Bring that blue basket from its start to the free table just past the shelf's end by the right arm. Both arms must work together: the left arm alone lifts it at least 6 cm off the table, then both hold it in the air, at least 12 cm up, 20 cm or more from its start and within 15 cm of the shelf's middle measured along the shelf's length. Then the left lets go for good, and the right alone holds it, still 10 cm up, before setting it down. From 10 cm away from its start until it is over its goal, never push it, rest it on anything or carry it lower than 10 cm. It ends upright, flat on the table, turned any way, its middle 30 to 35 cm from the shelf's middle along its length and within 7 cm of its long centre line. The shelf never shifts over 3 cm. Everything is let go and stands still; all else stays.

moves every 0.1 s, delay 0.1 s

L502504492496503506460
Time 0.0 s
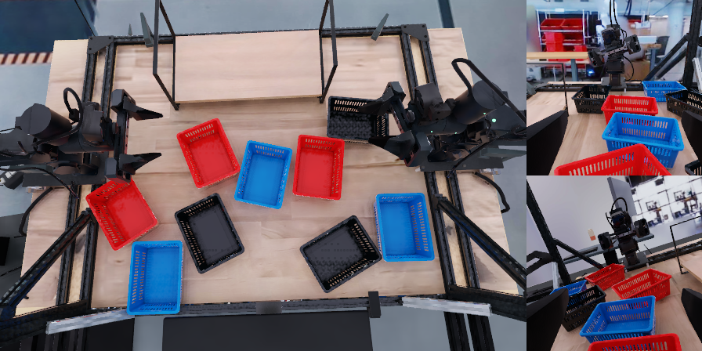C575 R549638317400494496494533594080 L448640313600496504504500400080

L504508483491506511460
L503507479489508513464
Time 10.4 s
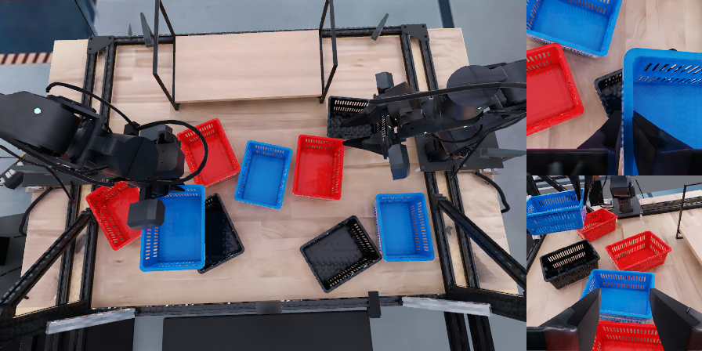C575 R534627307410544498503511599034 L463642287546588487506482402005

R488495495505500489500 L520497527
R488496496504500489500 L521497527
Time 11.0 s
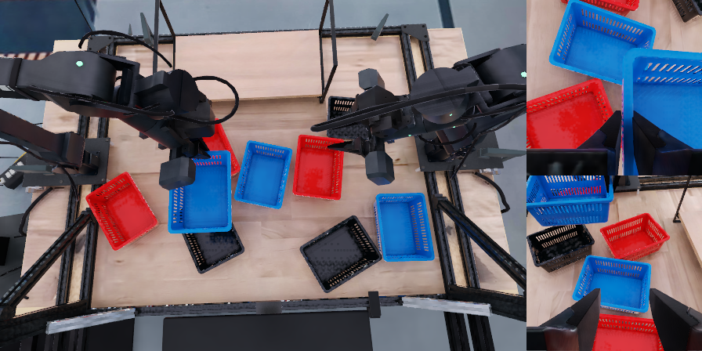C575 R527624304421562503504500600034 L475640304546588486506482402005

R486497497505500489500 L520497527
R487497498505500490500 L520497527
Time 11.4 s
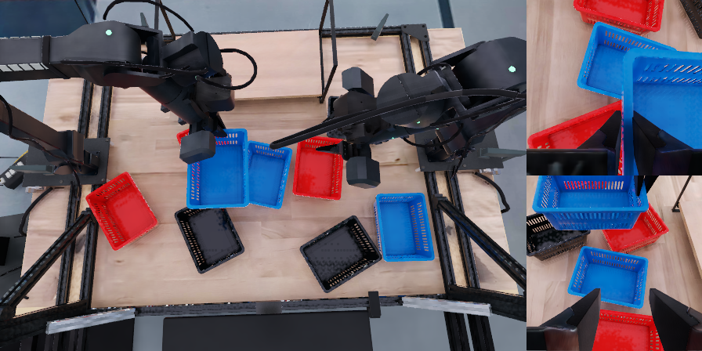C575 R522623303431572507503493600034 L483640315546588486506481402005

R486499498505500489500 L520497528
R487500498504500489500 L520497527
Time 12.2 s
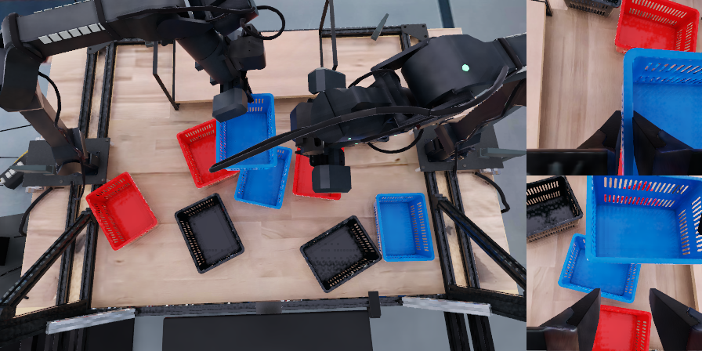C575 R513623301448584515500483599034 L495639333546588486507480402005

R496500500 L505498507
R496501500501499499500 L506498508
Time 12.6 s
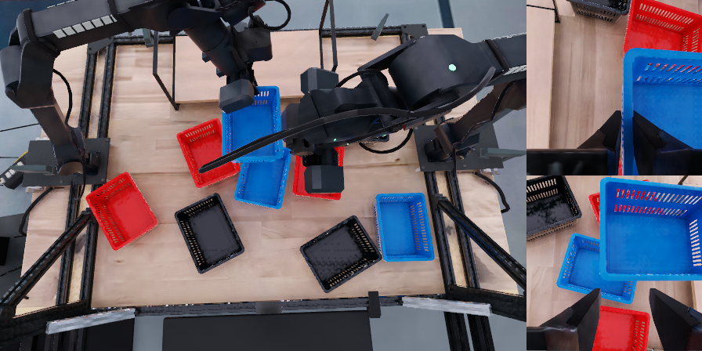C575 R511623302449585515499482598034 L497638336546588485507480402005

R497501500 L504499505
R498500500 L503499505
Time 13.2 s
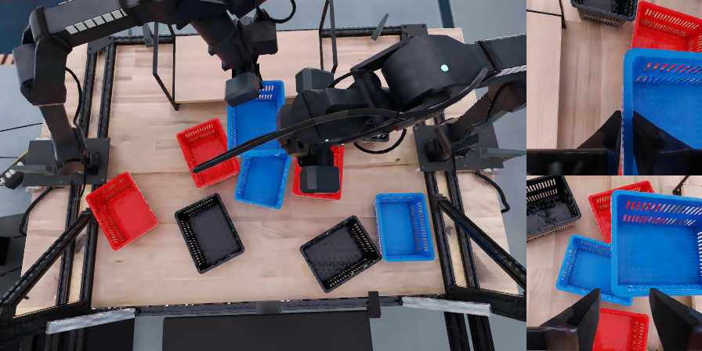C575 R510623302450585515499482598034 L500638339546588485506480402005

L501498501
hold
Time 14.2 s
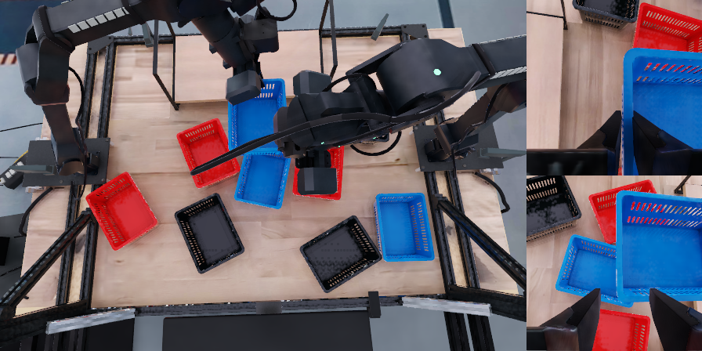C575 R508627302450585515498482598034 L500638339546588485506480402005

R490520502
R494512501
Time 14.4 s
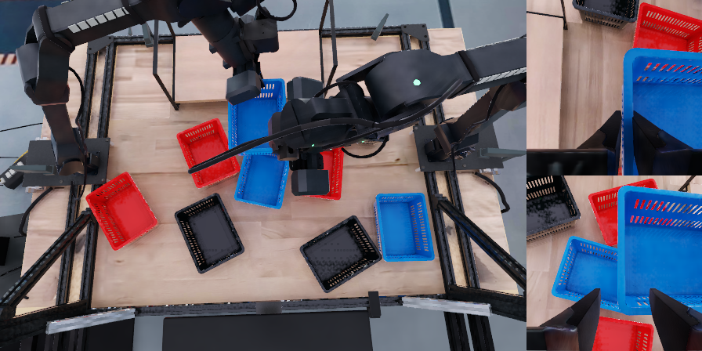C575 R506631302449585514499483598034 L500638339546588485506480402005

R495509501499500501500
R494510501
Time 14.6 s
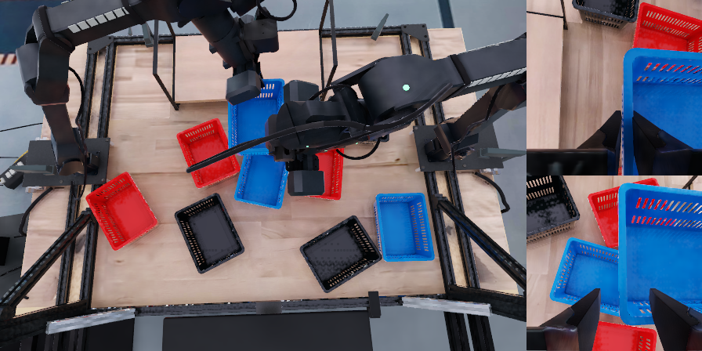C575 R506633302449585514498483599034 L500638339546588485506480402005

R493511501
R495508501
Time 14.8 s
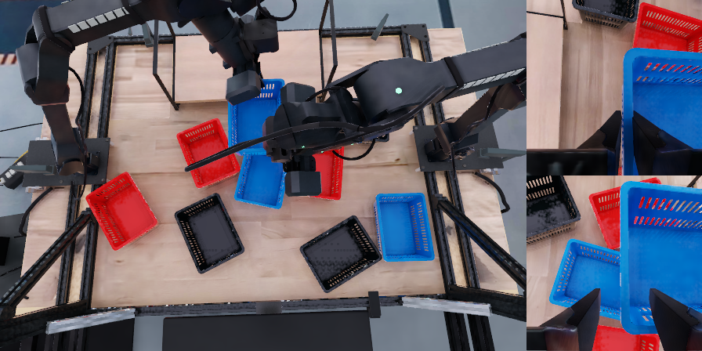C575 R504635302448584513498484599034 L500638339546588485506480402005

R497506501
R497504501500500500483
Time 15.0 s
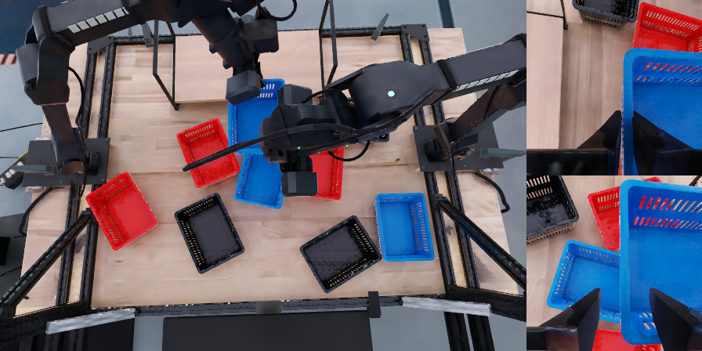C575 R504636303448585513498484599034 L500638339546588485506480402005

R497504501500500500483
R497504500500500500490
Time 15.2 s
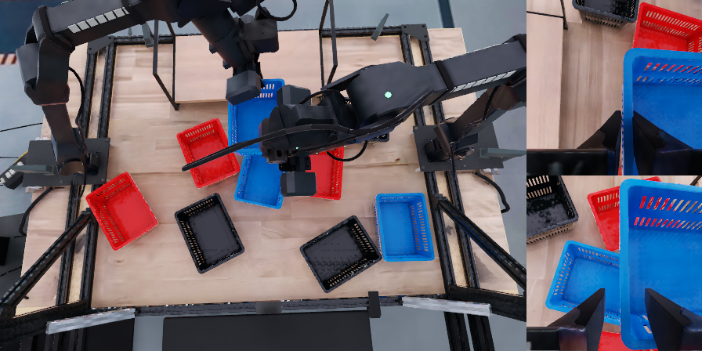C575 R503637303448585513498483599019 L500638339546588485506480402005

R497505500
R497504501
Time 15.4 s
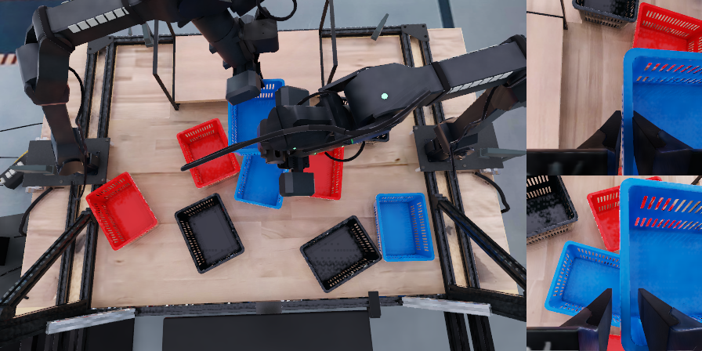C575 R502638303448585513498484599018 L500638339546588485506480402005

R499502501
R499501501500500500482
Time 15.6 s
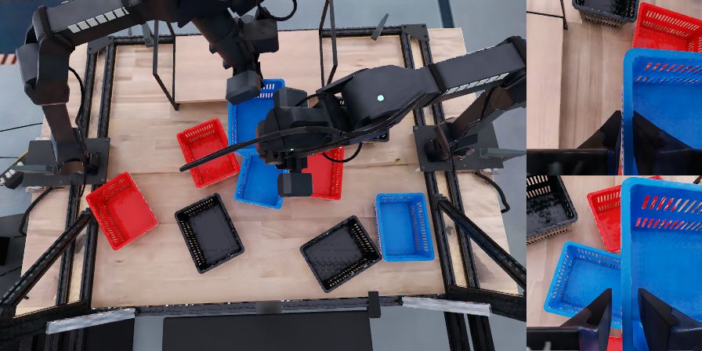C575 R502639303449585513498484599018 L500638339546588485506480402005

R500501500500500500482
R500500499500499501493
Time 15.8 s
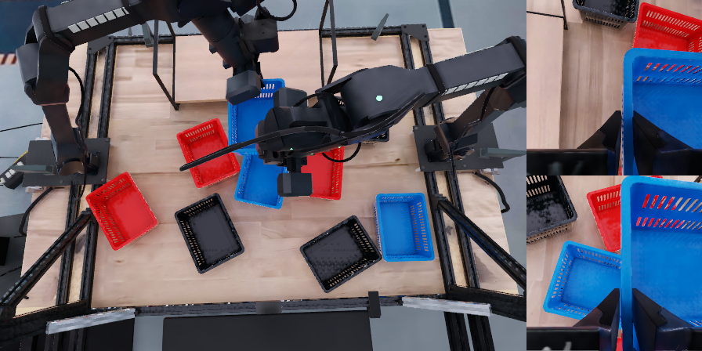C575 R502639303449585513498484599005 L500638339546588485506480402005

R500500500500500501495
R500501500500500500495
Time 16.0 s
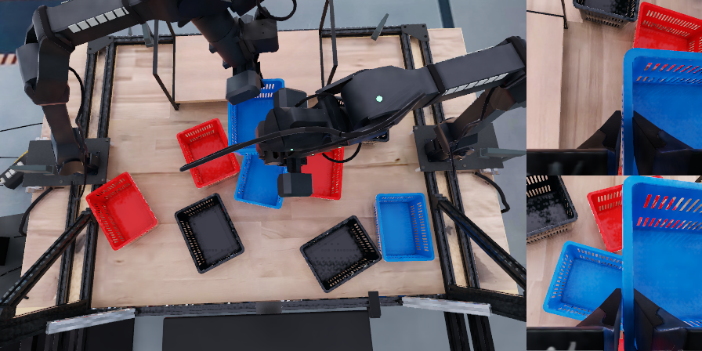C575 R502639303448584513498483599005 L500638339545588485507480402005

R500500500500500500495
hold
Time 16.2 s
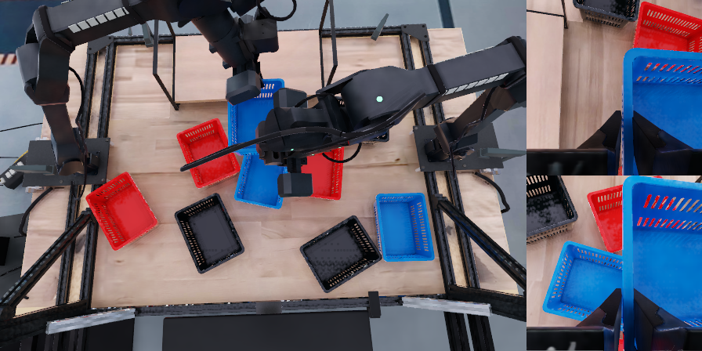C575 R502639303448584513498483599005 L500638339545588485507480402005

hold
L500500500499501500530
L500500500500501500530
L494488502500500499523
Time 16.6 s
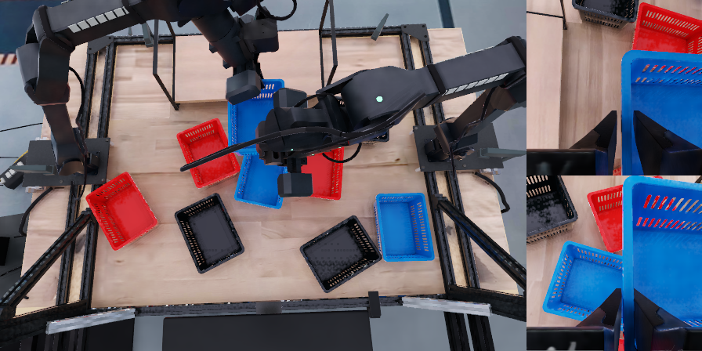C575 R502639303448585513498483599005 L500637339546587484505480402029

L486478505500500500505
R506496505 L482469507500499496500
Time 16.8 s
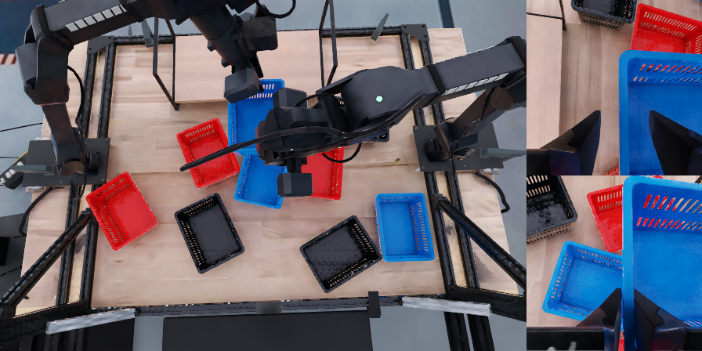C575 R502639303448585513498483599005 L498633340546587485506480402033

R513493510 L482468506500498493500
R515493511500501500496 L485473505500498492500
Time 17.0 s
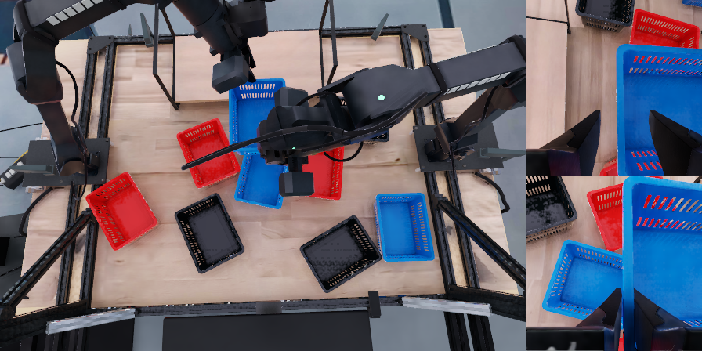C575 R504638305448585513498483599005 L494626341551585485505480402033

R519491514 L484473505500498491500
R523489517500502499496 L483471506500498490500
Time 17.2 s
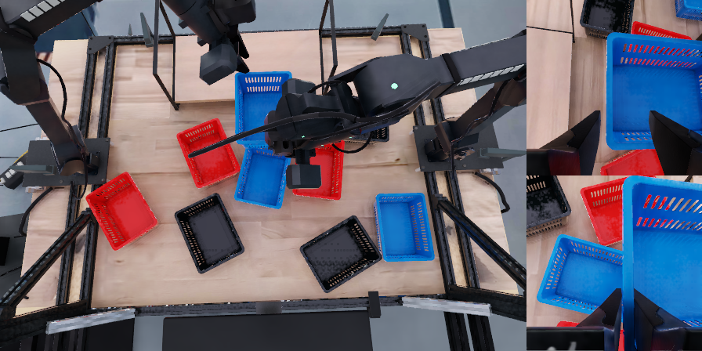C575 R507636307448585513499484599005 L491621342556582486505479402033

R516492513 L488480504500499493500
R517492513 L496493501
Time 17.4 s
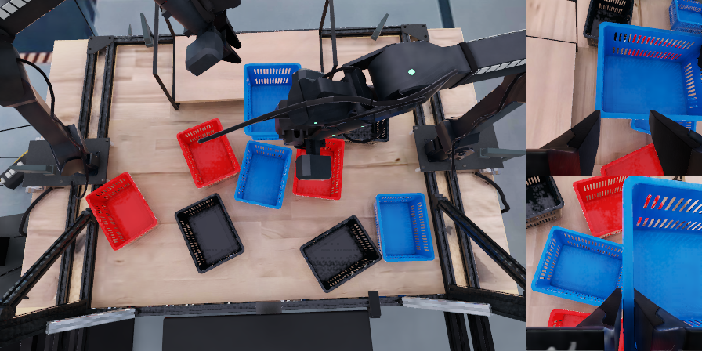C575 R511634311449585514500483599005 L488615343562578487505480402033

R522491516500502500496
R527490521 L500502501
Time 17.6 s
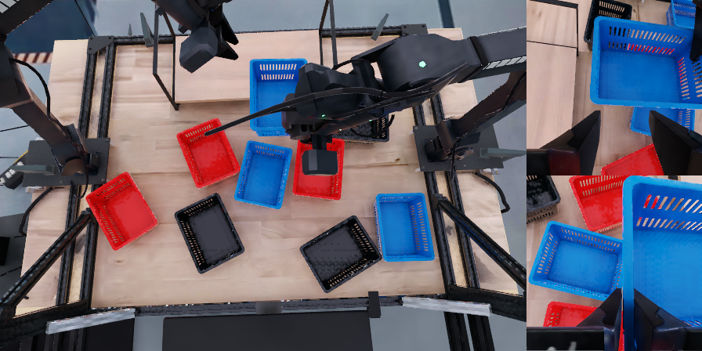C575 R515632314449585514501484599005 L488615343562577487505480402033

R528491521501502500496 L500502501
R528493520501502500496
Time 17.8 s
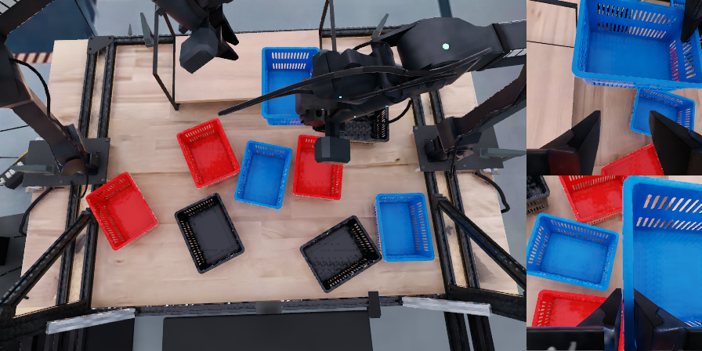C575 R521630318449585515502483599005 L488615343562577487505480402033

R528494521
R528495521500502499496
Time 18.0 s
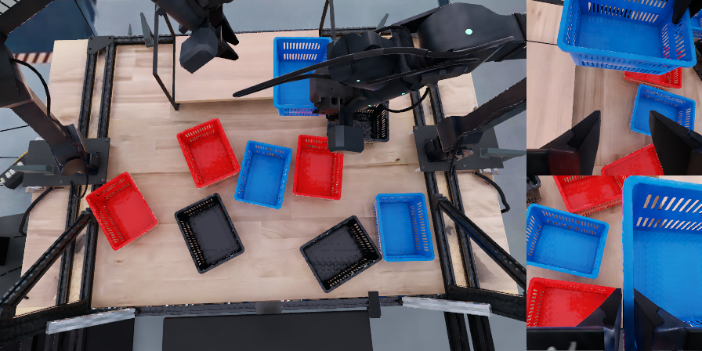C575 R526629323450585517504482598005 L488615343562578487505479402033

R528494521
R529496521500502499496
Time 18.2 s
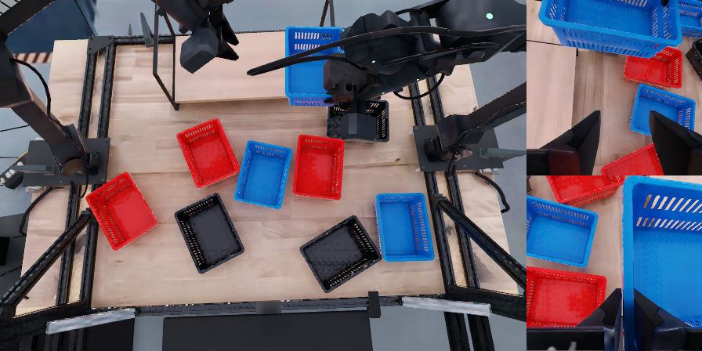C575 R532627327450585517505483598005 L488615343562578487505479402033

R528497521501502500496
R528498521501502500496
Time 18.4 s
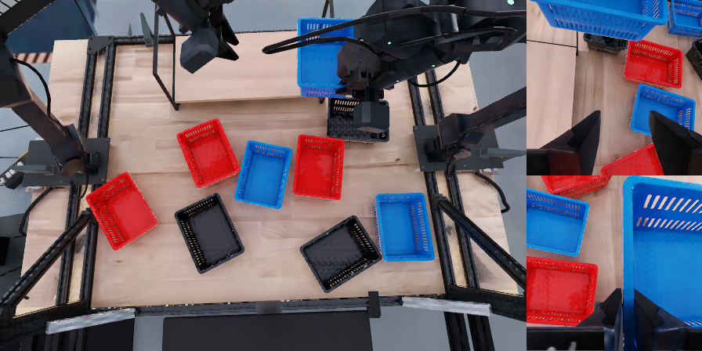C575 R537627331451585518506483598005 L488615343562578487505479402033

R528499520500502500496
R529499521500502499496
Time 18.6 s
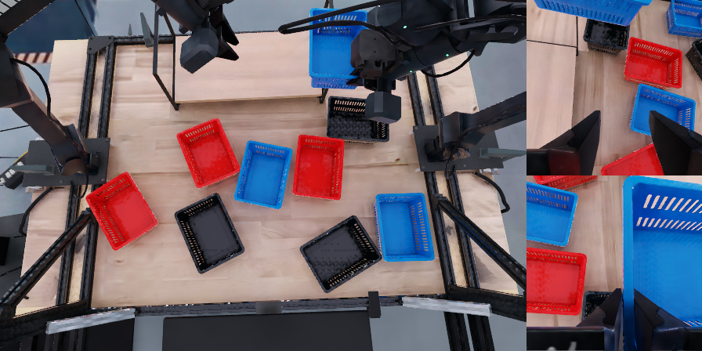C575 R543626336451585519508482598005 L488615343562578487505479402033

R529500521500502499496
R528500521501502499496
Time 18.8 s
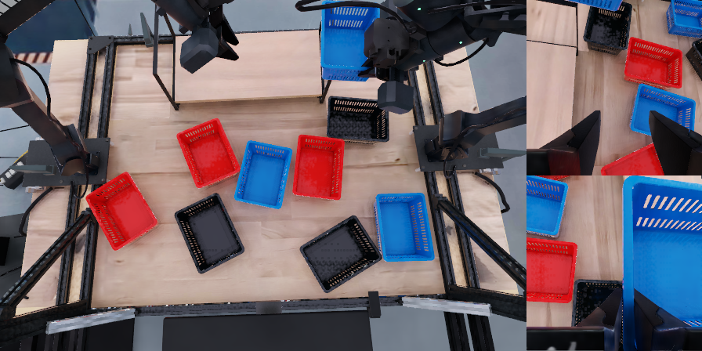C575 R549626340452586520509483598005 L488615343562578487505479402033

R528501521
R529500521500502500496
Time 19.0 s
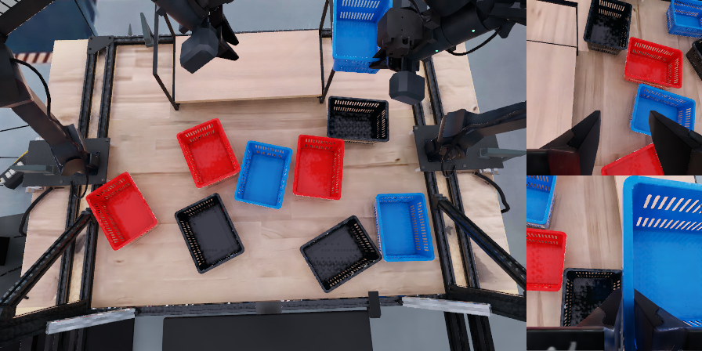C575 R554626345453586521510482598005 L488615343562578487505479402033

R529500520
R528503520500502500496
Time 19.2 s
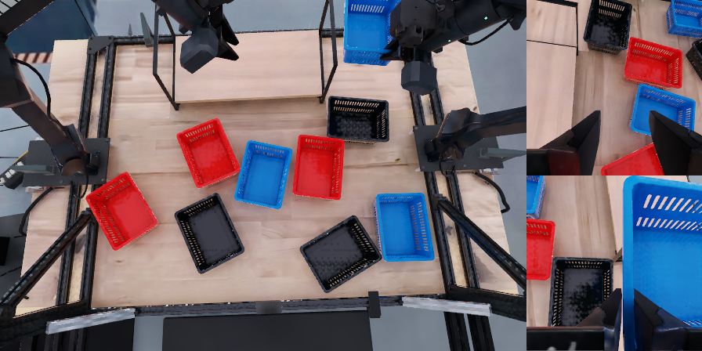C575 R560626349453585521512483598005 L488615343562578487505479402033

R527505520
R526511519
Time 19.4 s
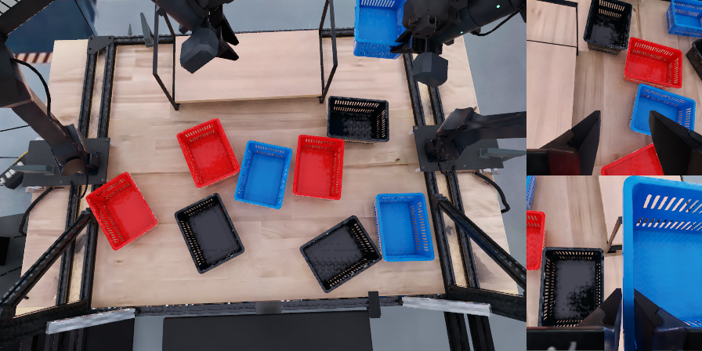C575 R565627354453585522513483598005 L488615343562578487505479402033

R524516517
R518524513
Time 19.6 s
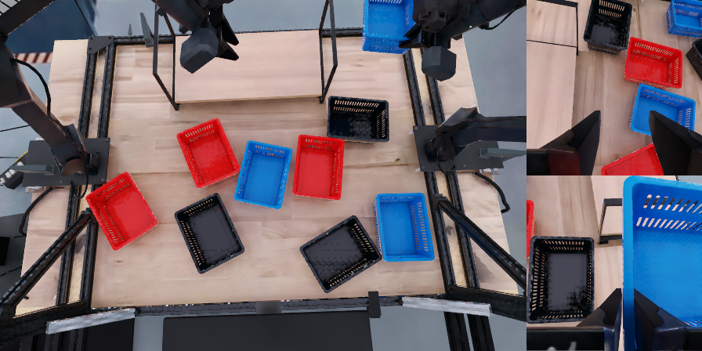C575 R570630357453585521513483598005 L488615343562578487505479402033

R514529511
R508533506
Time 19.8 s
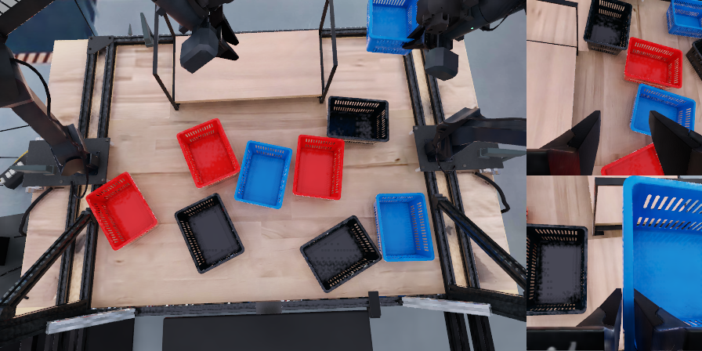C575 R573636359452585521513483598005 L488615343562578487505479402033

R505534503
R501535501
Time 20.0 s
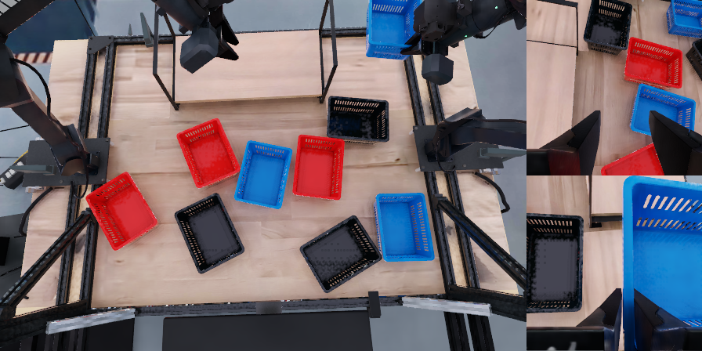C575 R574643360452585521513483598005 L488615343562578487505479402033

R501535501
R500535500
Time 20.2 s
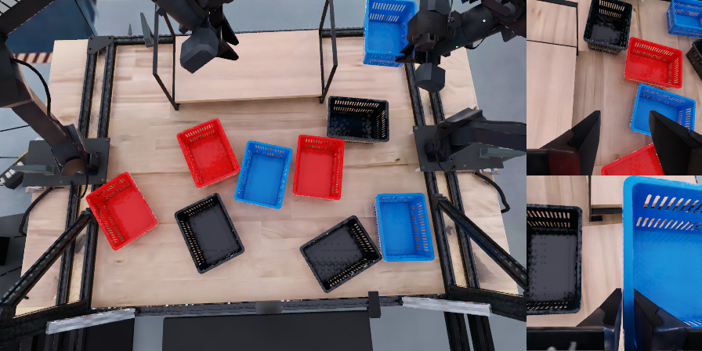C575 R574650360452585521513483598005 L488615343562578487505479402033

R500535499
R500535499
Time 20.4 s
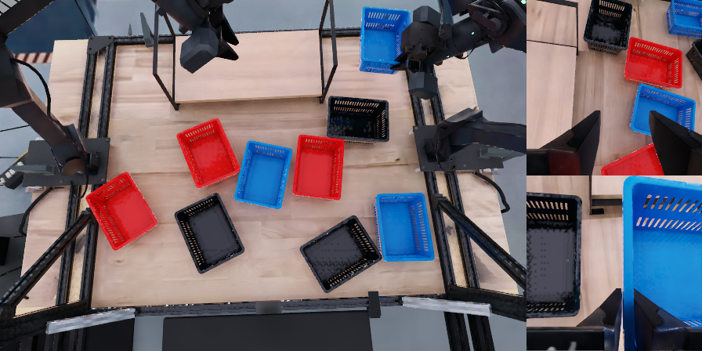C575 R575657360452585521513483598005 L488615343562578487505479402033

R500535500
R500521500
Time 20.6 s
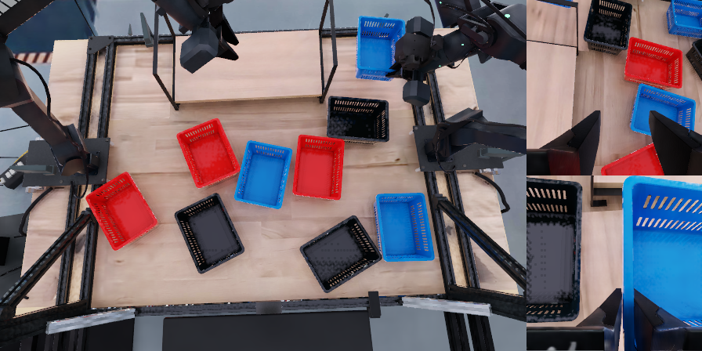C575 R575664360452585521513483598005 L488615343562578487505479402033

R500518500
R500520500
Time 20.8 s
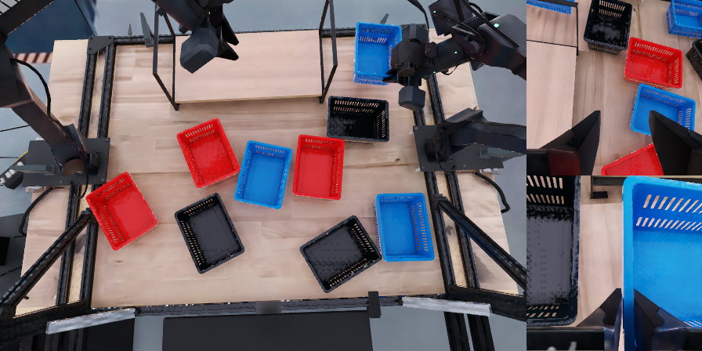C575 R574667360452585521512483598005 L488615343562578487505479402033

R501523500
R500512501
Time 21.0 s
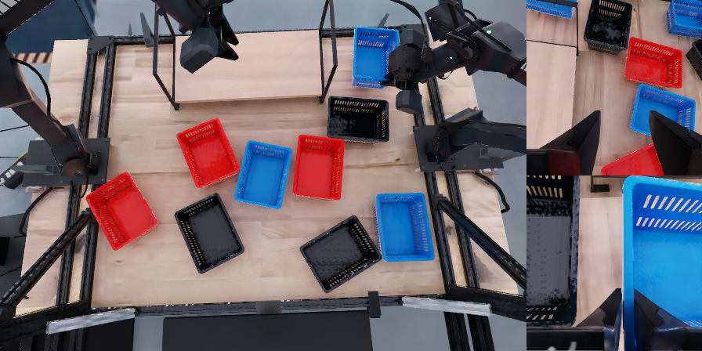C575 R575671360452585521512483598005 L488615343562578487505479402033

R500510500
R500511500
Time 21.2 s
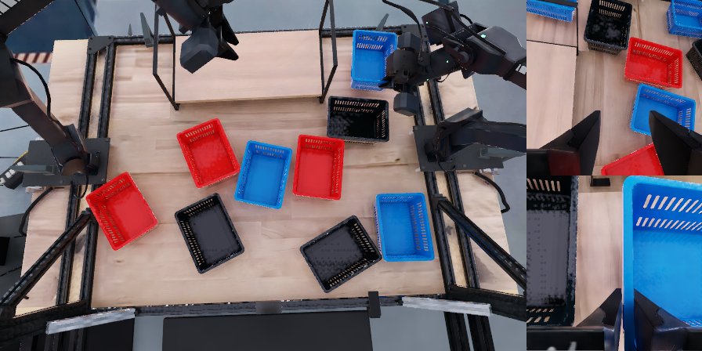C575 R575673360452585521513483598005 L488615343562578487505479402033

R500512499
R500508500
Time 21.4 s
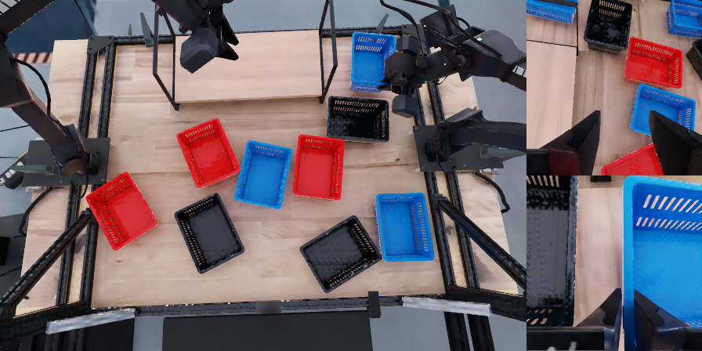C575 R575675360452585521512483598005 L488615343562578487505479402033

R500507500
R500506500
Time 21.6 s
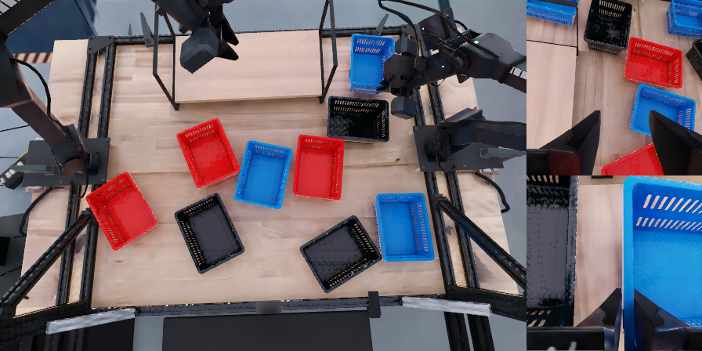C575 R574677360452585521512483598005 L488615343562578487505479402033

R500506500
R500506500
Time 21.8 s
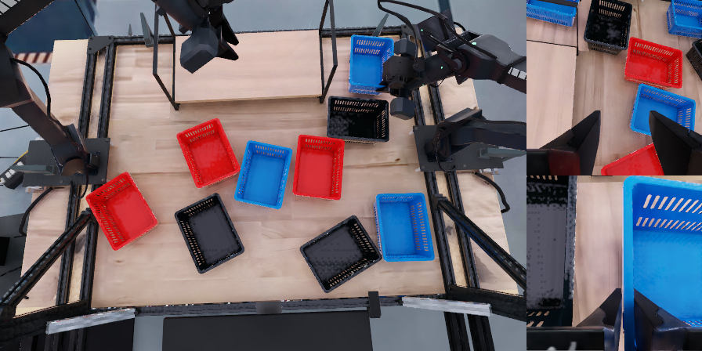C575 R574678360452585521512483598005 L488615343562578487505479402033

R500506500
R500505499
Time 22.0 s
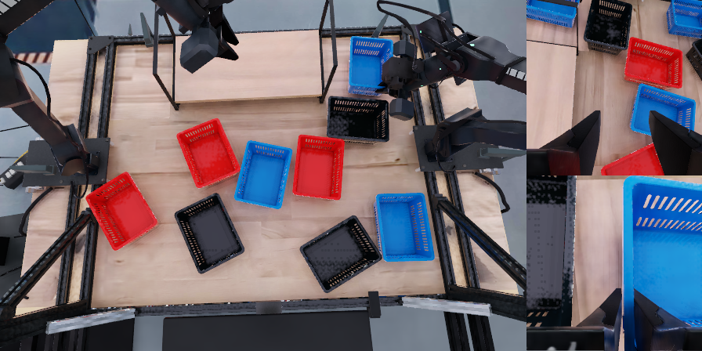C575 R574679360452585521512483598005 L488615343562578487505479402033

R501502499
hold
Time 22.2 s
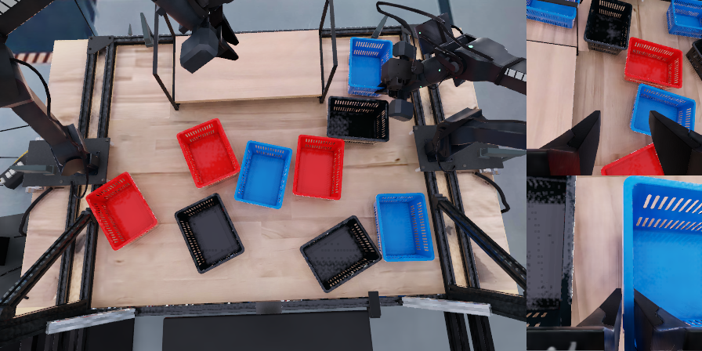C575 R574679360452585521512483598005 L488615343562578487505479402033

hold
hold
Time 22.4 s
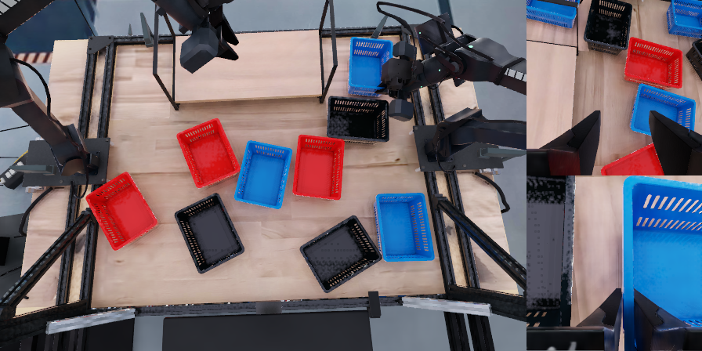C575 R575679360452585521513483598005 L488615343562578487505479402033

hold
R500500500500500499522
R500500500500500499522
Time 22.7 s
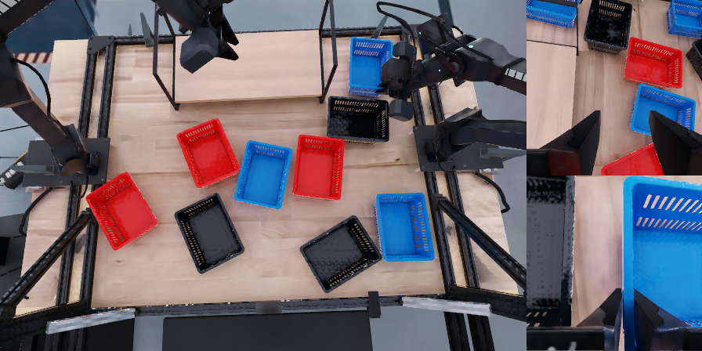C575 R575679360452585521513483598009 L488615343562578487505479402033

R506488497500500500517
R513477494
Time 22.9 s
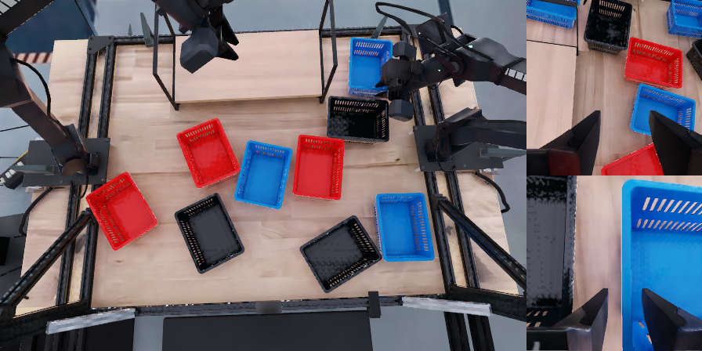C575 R575678360452585522513482597025 L488615343562578487505479402033

R519465492
R523460489
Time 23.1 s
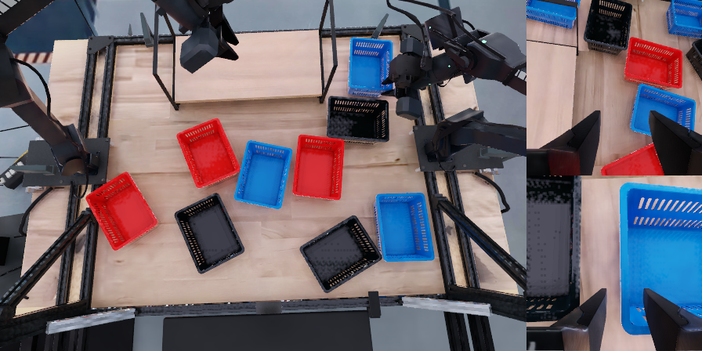C575 R579672358453585521513483598025 L488615343562578487505479402033

R521460491
R519465490
